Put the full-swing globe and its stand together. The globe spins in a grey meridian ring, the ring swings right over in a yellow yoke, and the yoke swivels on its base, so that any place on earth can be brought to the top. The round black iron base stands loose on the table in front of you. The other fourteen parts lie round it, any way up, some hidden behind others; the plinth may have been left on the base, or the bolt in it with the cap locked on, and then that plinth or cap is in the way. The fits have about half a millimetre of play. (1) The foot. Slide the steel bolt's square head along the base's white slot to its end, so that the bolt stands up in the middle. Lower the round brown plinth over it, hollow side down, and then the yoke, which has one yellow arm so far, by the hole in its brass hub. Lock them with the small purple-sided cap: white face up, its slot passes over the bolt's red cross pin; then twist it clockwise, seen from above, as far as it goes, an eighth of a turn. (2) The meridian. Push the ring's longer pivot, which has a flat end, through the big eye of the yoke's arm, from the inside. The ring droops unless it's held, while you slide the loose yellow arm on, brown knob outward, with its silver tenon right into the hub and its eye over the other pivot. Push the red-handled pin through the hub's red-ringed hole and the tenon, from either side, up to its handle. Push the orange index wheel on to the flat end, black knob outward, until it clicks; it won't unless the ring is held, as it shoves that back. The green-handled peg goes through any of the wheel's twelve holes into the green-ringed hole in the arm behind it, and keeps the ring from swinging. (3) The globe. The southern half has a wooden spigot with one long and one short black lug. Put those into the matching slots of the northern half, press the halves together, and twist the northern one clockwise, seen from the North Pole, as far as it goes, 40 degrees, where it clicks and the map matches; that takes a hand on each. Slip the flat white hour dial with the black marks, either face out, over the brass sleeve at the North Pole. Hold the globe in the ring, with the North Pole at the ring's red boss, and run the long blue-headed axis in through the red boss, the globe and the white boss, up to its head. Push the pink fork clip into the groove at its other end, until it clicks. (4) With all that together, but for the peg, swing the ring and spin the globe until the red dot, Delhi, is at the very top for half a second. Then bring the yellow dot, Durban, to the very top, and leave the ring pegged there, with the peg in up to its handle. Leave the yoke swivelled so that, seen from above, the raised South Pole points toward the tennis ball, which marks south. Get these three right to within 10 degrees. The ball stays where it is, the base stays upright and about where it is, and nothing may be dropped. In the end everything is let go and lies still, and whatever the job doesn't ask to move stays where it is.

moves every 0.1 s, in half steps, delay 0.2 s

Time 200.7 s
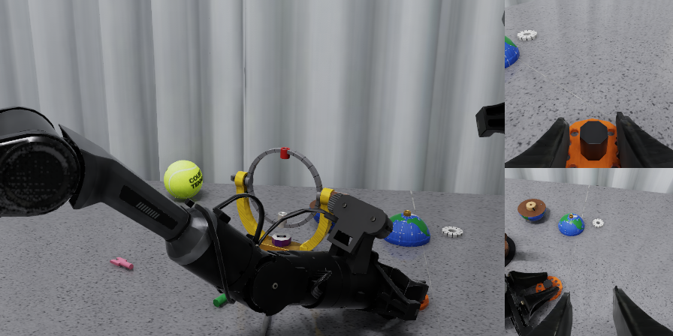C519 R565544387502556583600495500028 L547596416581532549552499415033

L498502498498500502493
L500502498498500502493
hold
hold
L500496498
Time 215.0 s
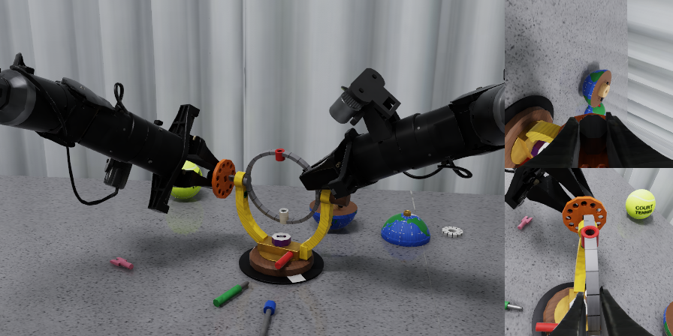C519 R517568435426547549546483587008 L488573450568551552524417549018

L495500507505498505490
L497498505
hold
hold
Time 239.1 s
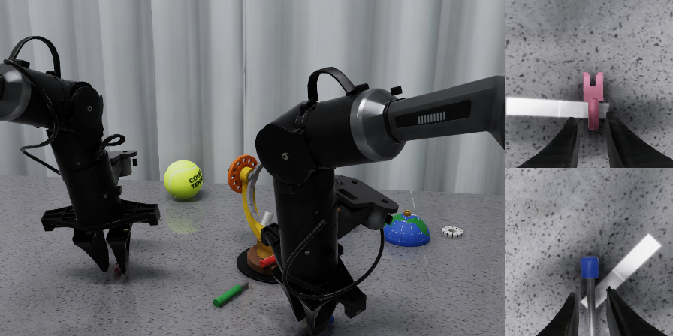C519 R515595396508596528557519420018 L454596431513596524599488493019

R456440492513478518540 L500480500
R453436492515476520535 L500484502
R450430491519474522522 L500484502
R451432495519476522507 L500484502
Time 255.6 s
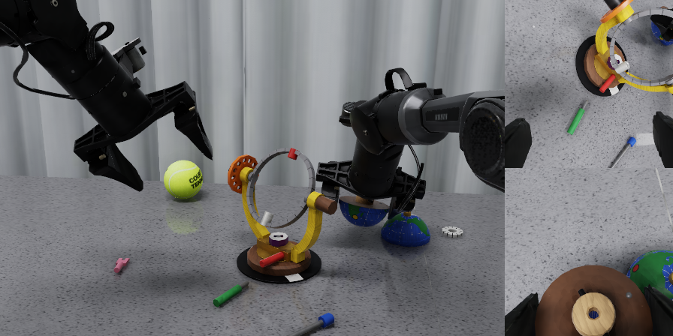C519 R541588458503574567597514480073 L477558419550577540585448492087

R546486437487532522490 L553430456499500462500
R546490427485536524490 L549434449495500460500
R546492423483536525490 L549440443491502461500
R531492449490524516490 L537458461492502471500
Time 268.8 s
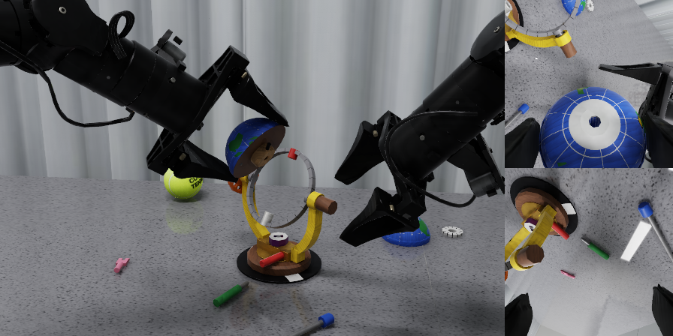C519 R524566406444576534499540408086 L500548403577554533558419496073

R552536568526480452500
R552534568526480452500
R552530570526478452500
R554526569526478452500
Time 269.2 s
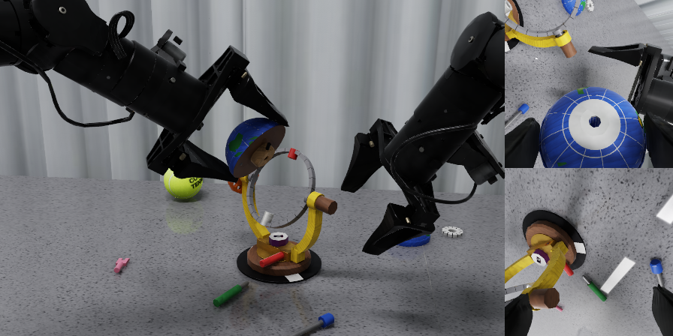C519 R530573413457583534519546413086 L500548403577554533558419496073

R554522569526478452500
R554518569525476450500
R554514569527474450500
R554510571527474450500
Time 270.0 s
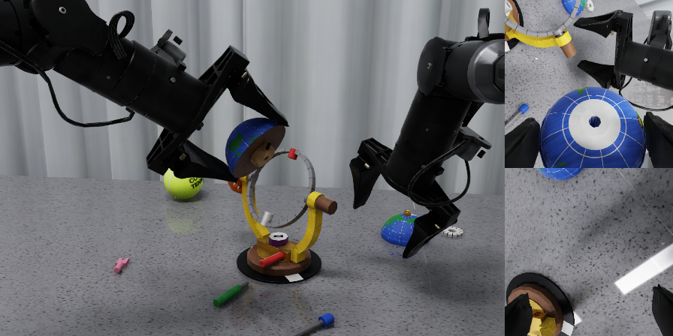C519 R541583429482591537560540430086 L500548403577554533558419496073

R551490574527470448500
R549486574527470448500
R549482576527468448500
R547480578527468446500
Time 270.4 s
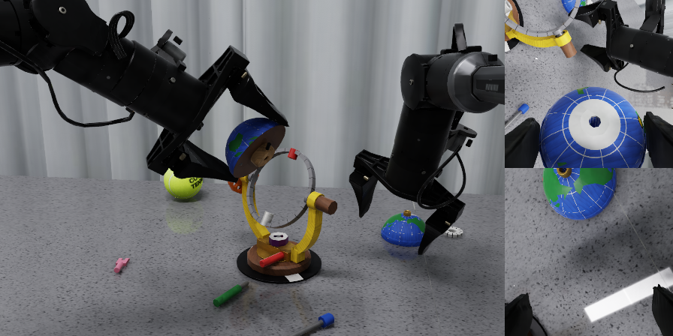C519 R547587437495592540577529443086 L500548403577554533558419496073

R545480577525470450500
R540480571526474456500
R535478564525478462500
R532470554524482468500
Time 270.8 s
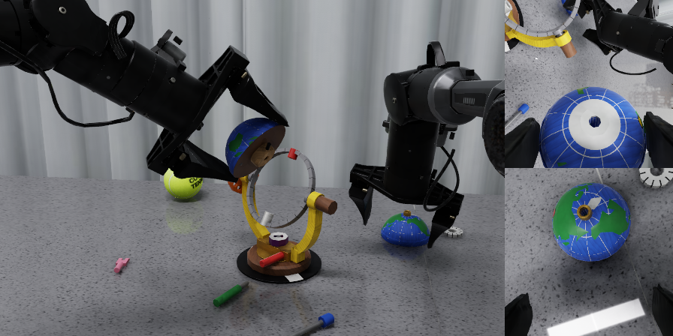C519 R551591445506590543589515456086 L500548403577554533558419496073

R527466547523484475500
R524464543521486479500
R524464541522488481500
R526464541522490481500
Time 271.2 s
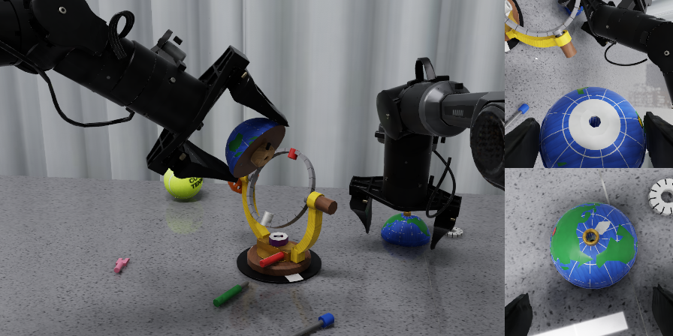C519 R553595450510589545592508463086 L500548403577554533558419496073

R528464541524490481500
R528464541523490479500
R528460539522490481500
R527456533522492483500
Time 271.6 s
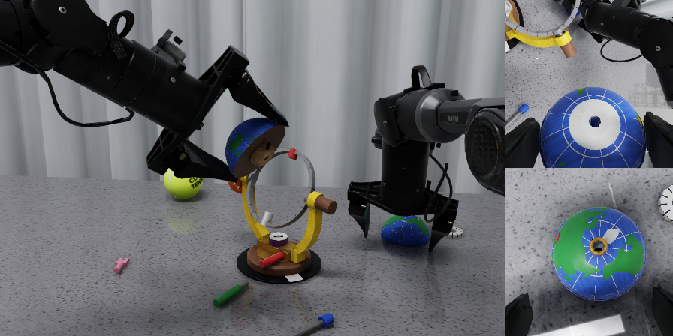C519 R553597452511589545593507465086 L500548403577554533558419496073

R524452529522492483500
R524448529522494485500
R526450527520494485500
R524450527520492485500
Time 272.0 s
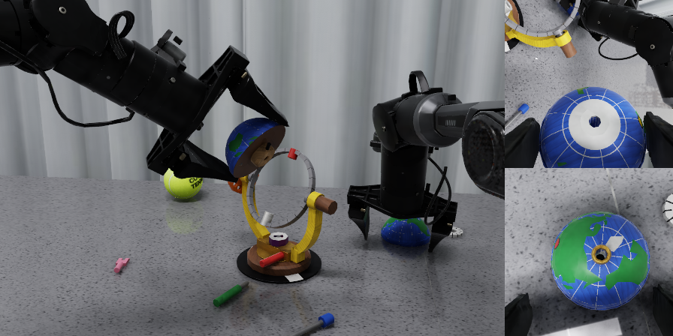C519 R553599453511588546594506466086 L500548403577554533558419496073

R521454523518494485500
R519460518514496488500
R514470510511498492500
R507484505505498495500
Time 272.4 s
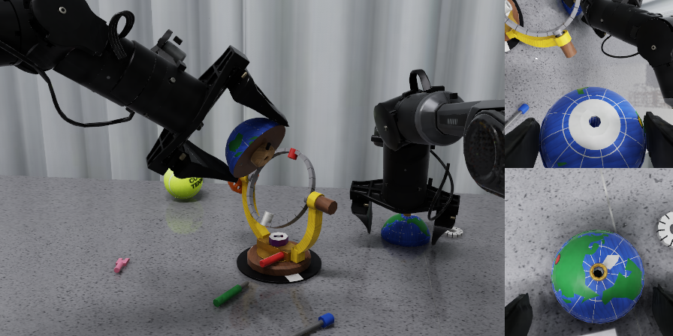C519 R555596456514585551595504468086 L500548403577554533558419496073

R504494501
hold
hold
hold
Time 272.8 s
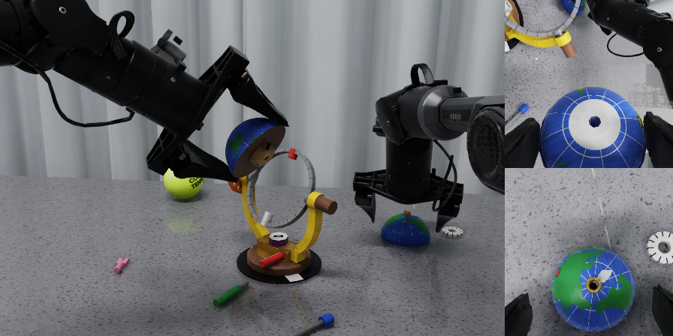C519 R556592457515583554595503469086 L500548403577554533558419496073

R503514504
R505524507
R503522508
R503530510
R503534510
R503532508
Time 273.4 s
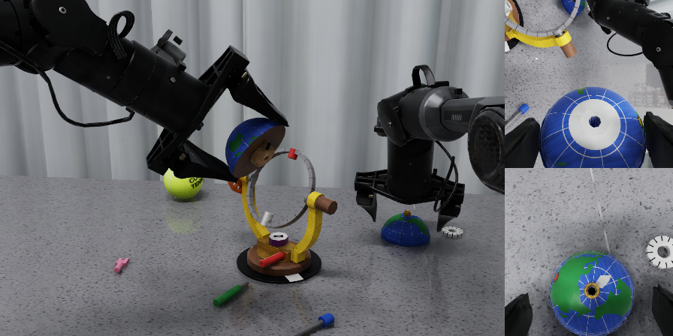C519 R557593458515582555595503469086 L500548403577554533558419496073

R501530510
R501528510
R501524508
R501522510
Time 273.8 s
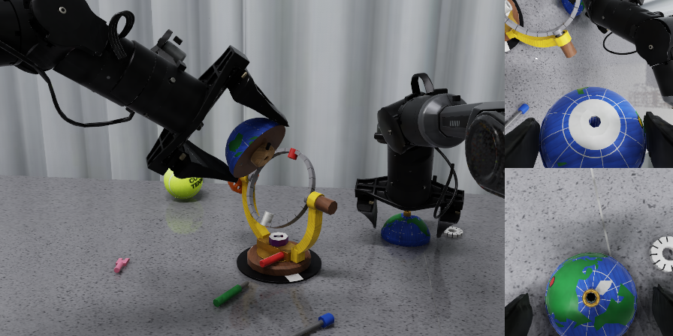C519 R558596459515583554595502470086 L500548403577554533558419496073

R502520512
R501516510
R499514508
R499510506
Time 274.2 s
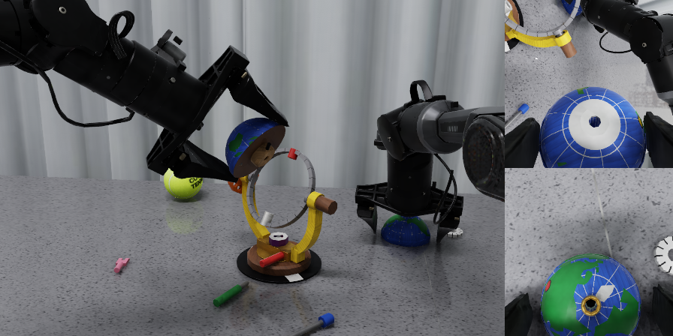C519 R558598460515583554595502470086 L500548403577554533558419496073

R499508504
R499508504
R499508504498500500495
R499506504498500500495
R500504500
R500504498
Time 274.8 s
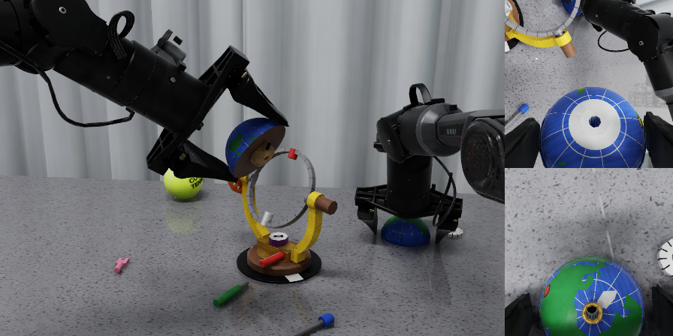C519 R558599461515583554595502470083 L500548403577554533558419496073

hold
hold
R500502498498502500486
R499502496498502500486
R499502496500500500494
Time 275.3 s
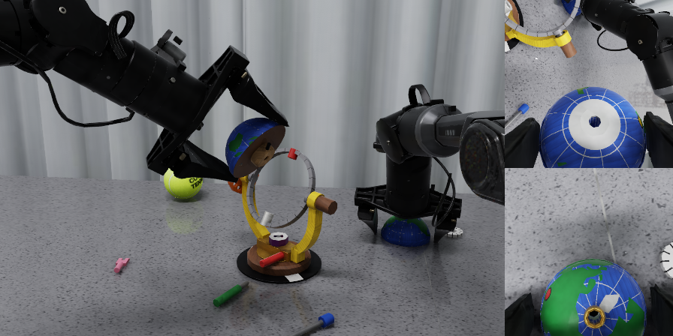C519 R558600461515583554595502470079 L500548403577554533558419496073

hold
hold
hold
R500502498500500500460
hold
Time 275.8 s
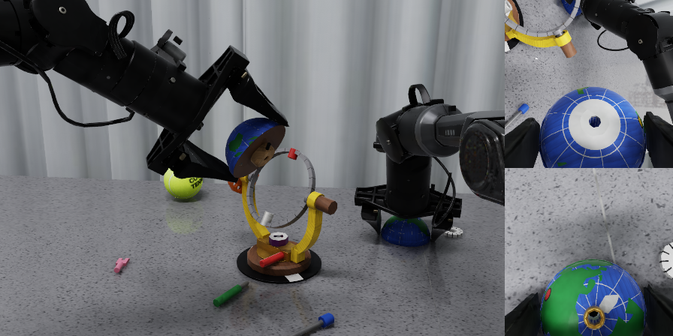C519 R558600461516583554595502469073 L500548403577554533558419496073

hold
hold
hold
hold
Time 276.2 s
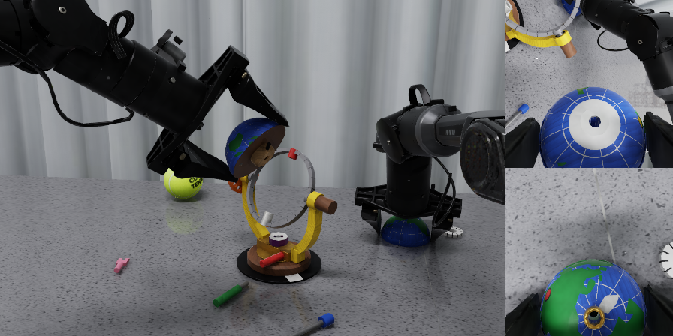C519 R558599461515583554595502470072 L500548403577554533558419496073

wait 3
R500488498 L496520499484496498490
R499476496 L492540497469492498490
R497464494502500500490 L489556493457488498490
R493454495504500501490 L488570489451486499490
R487440496511500505490 L488572487449486499490
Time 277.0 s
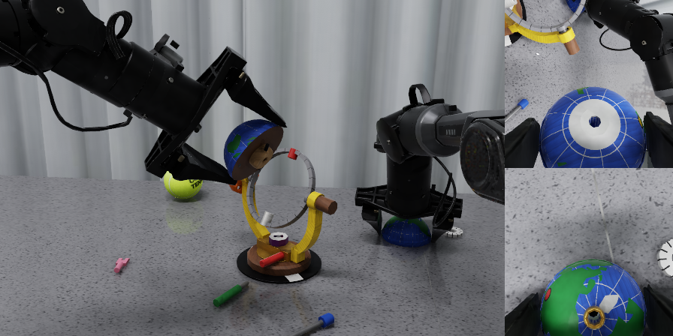C519 R558599460516583553595502469072 L500550403578555531557418503073

R483428496515498506490 L488570486447486497490
R474414489519498507490 L490560483451488497490
R467406480524496511490 L491554481455490498490
R465402479528496512490 L493548481459492498490
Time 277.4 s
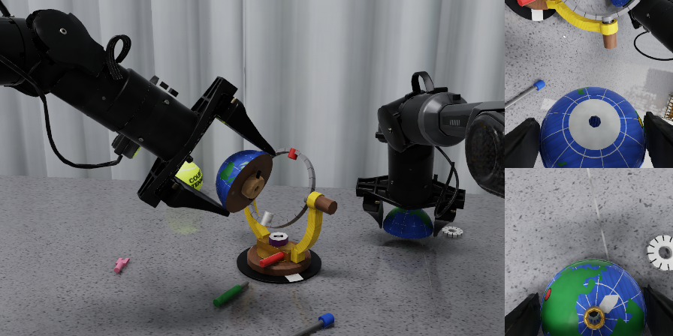C519 R558594458516582554595503468072 L497558403576560525554420527073

R460404473532494516490 L493546479459492498490
R455408468537494519490 L493546477459492498490
R455412466537494519490 L494544475459492498490
R454418462537492521490 L494544473457494496490
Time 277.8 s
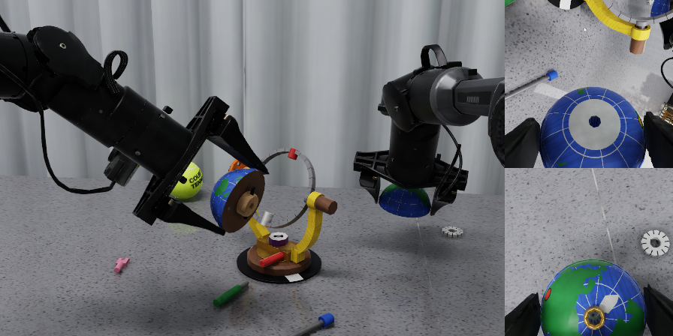C519 R554582452511577563594512469072 L496563402576562520550425544073

R454422458537490521490 L494542471457494496490
R454428458535490519490 L494540471457494496490
R453434454533488522490 L496538468457494496490
R451440450534486524490 L495538466455492494490
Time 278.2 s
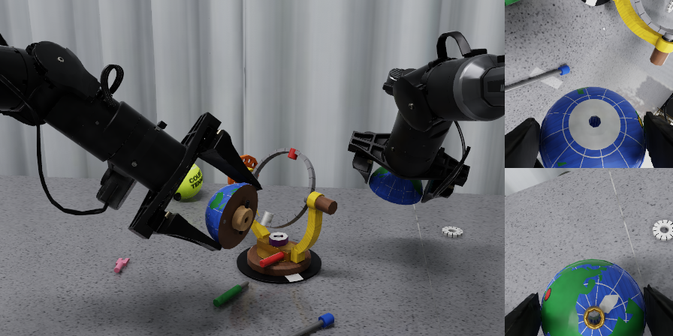C519 R548573442502568574593526473072 L495567401576563515545432558073

R453446450532486524490 L495536464455494494490
R449454451530484526490 L497534462453494494490
R444460447528482528490 L497532462451494493490
R445466455526482527490 L499530462455494492490
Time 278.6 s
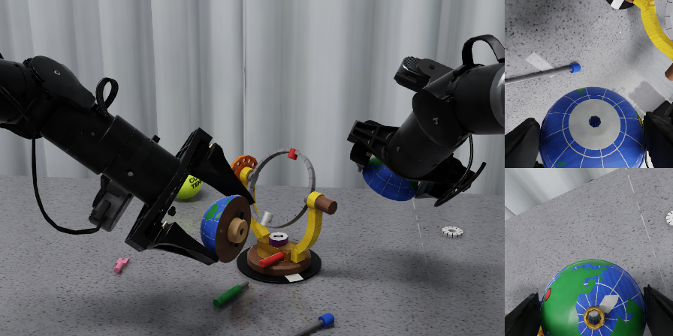C519 R543567431492557582590540481072 L493570401577563511538441571073

R438478458524480531490 L497528460450494491490
R428486459521478535490 L498528458448494491490
R436488473518480530490 L499522460454496490490
R430494477514478530490 L500520456452496488490
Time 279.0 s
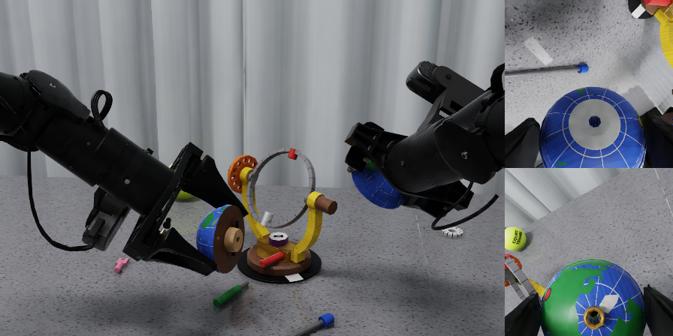C519 R536565421479546586584554491072 L492573401578562508530452582073

R422500476513476537490 L500518456448494487490
R433498485511480533490 L502516455452498488490
R431498479509480535490 L504514455450498487490
R426498474507476537490 L506510455447496485490
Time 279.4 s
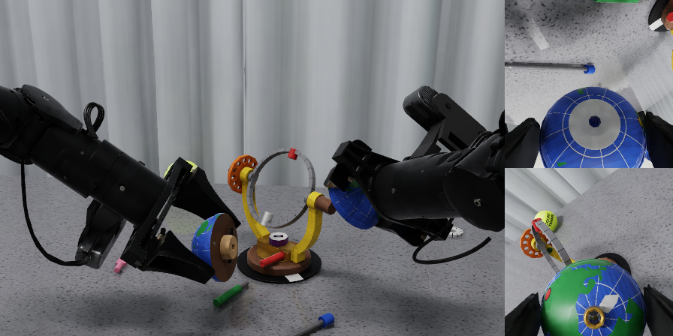C519 R527568414465539585575566501072 L491575400580560505521464591073

R435494481506480531490 L506508455454498486490
R436496475503480536490 L518500453451498484490
R431498467501476538490 L527494450449498483490
R442496474501480534490 L525494450453500484490
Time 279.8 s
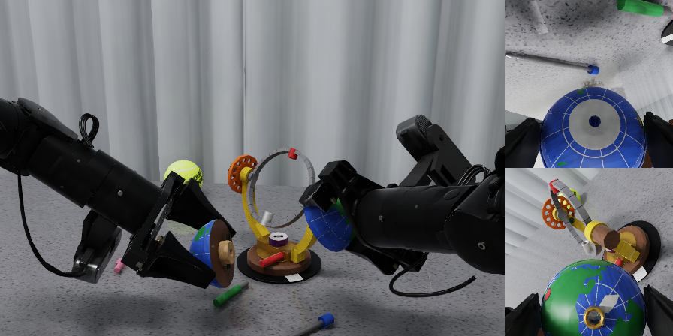C519 R519571408452533582565576507072 L490577400582557502513477597073

R444492471500480532490 L519496451464504487490
R446492473500480530490 L516498451470510490490
R448494473498480531490 L514498452474512489490
R457490482499486524490 L512498452477512491490
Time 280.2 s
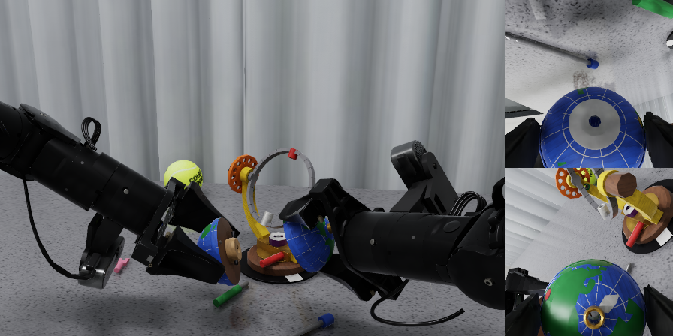C519 R512574401441528576552585510072 L492576400584554502506488599073

R460490487499488522490 L512496452477512491490
R465492493499490520490 L510496456481512491490
R467490496499492520490 L505496465485510494490
R470490500498494518490 L503496475491508495490
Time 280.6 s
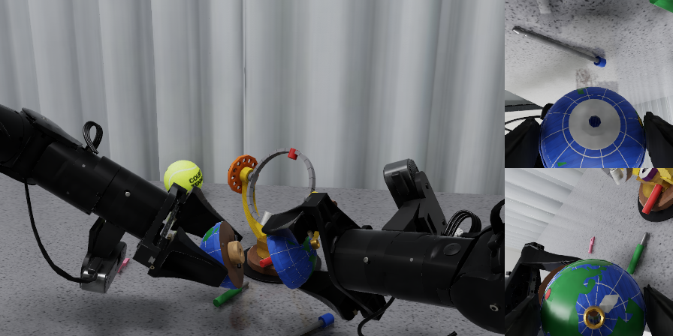C519 R507575395433524570545589512072 L493577398585553498506493600073

R471492506498496516490 L502496484495506497490
R471494510498498516490 L501498492
R471496512498498514490
R473496512500498514490
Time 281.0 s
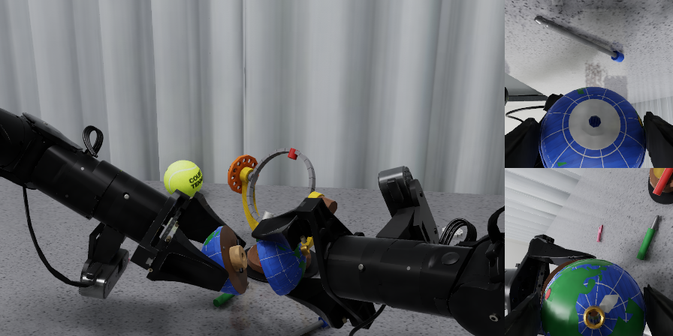C519 R504575392429522567540591513072 L493576395586550493509498600073

R478494513502498512490
R482490517504500512490
R486488518503500510490
R486488518503502510490
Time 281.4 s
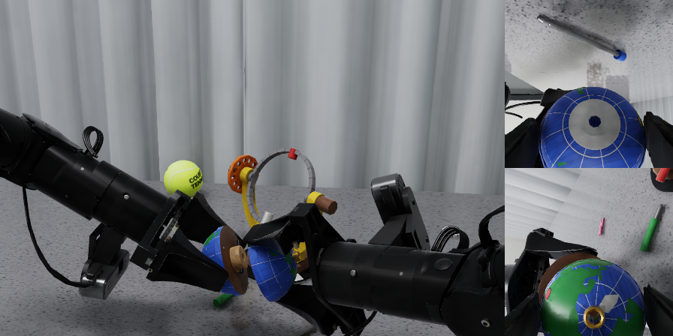C519 R502576391428522566538592512072 L494576394586550492510498599073

R486490518501502510490
R486490518503500510490
R490486516503500510490
R491484511505500507490
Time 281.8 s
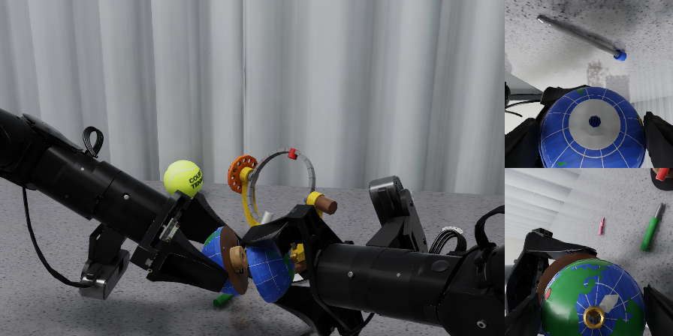C519 R501577392428521566537592511072 L494576394586550492510498599073

R495486507
R499492504
hold
hold
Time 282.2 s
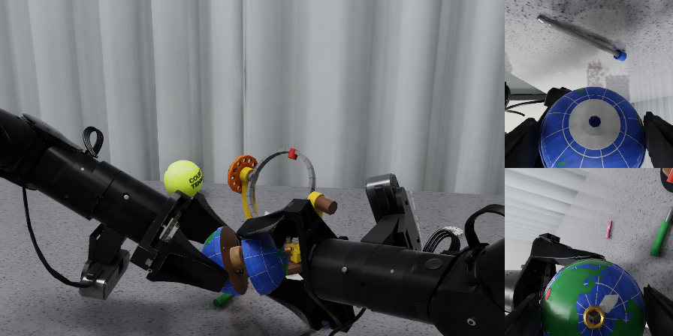C519 R500575393427518566534593513072 L494576394586550492510498599073

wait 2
R496500501
R492500503502500498490
R491498505
R489498506504502497490
R493500505
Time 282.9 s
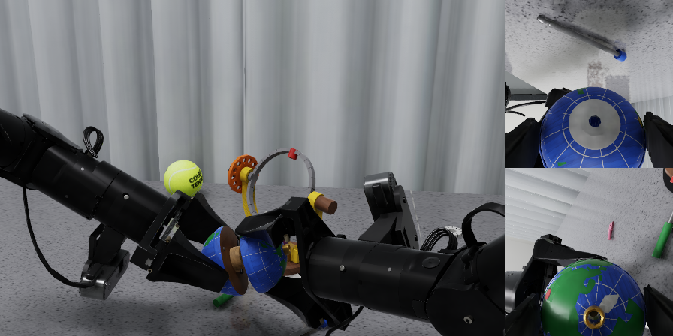C519 R499575394427517566534593513072 L494576394586550492510498599073

R498504502
hold
hold
hold
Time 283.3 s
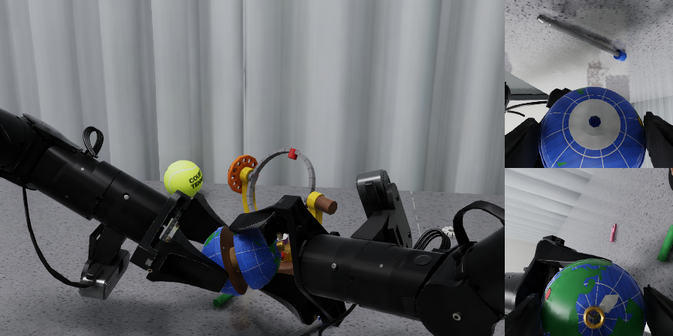C519 R498574395428517567535593514072 L494576394586550492510498599073

hold
hold
R500504498
hold
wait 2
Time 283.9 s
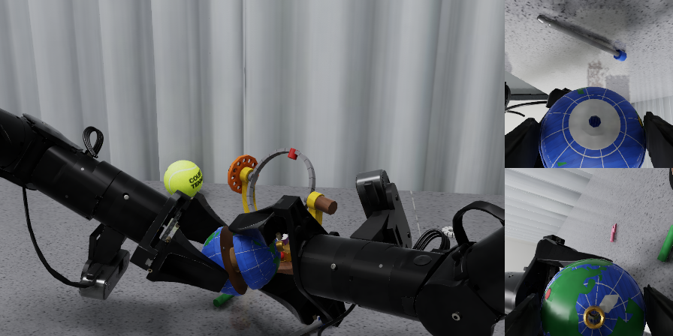C519 R497574395428516567535593515072 L494576394586550492510498599073

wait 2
R500504500
R498504500
R498504500
hold
R496502501
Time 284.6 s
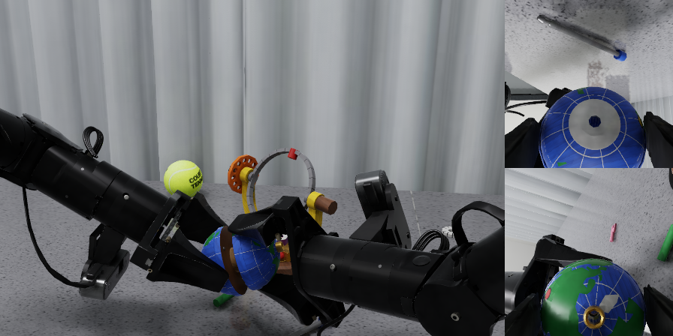C519 R497574395428517567535593515072 L494576394586550492510498599073

R494502501
R492502501
R492500501
R494498501
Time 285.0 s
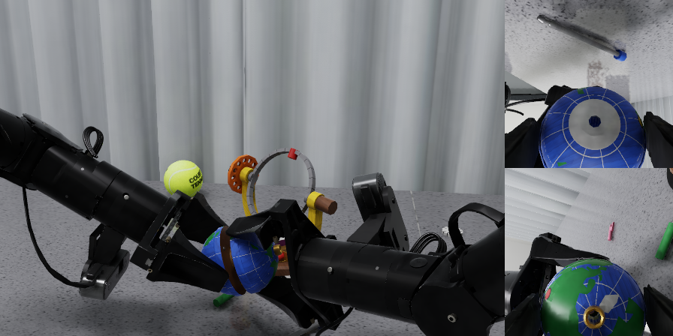C519 R497575394428517567535592514072 L493576394586550492510498599073

R494496501
R494496501
R494496501
R494496501
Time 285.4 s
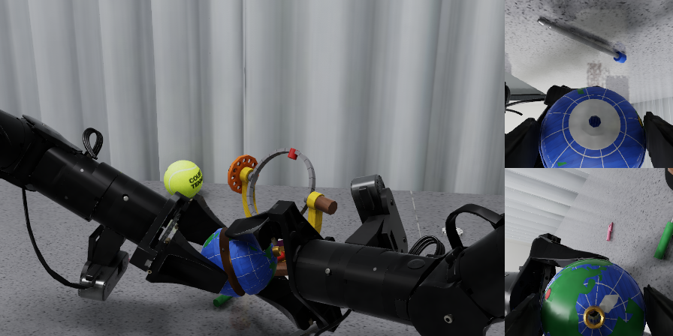C519 R497576395428518568535593513072 L493576394586550492510498599073

R496496501
R498496500
hold
hold
